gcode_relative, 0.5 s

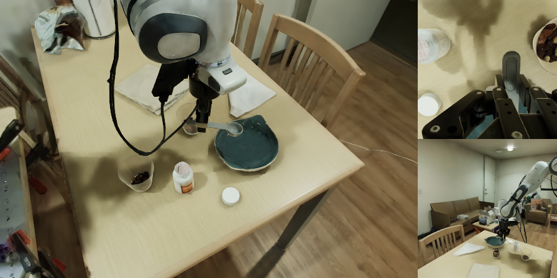R 567 -22 116, -7 3 -100, 55 83 -1, 21. Camera 356 -429 620, 31 55 -78, 87 -49 0

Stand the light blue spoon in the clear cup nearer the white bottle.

G91 G1 X-121.1 Y-11.1 Z15.4 A7.8 B16.7 C22.5 S0.3
